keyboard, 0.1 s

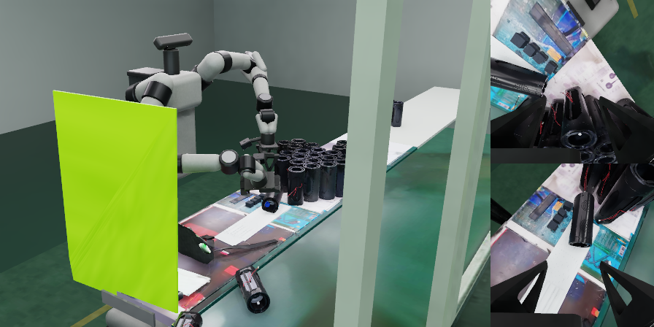R 60 722 1672, 14 78 61, 99 -11 -9, 89. L 86 705 1926, -2 100 4, -18 -4 98, 89. Camera 828, 0 34 94, 100 0 0

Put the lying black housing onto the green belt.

R> d5 f5 w8 i2 e1 j1
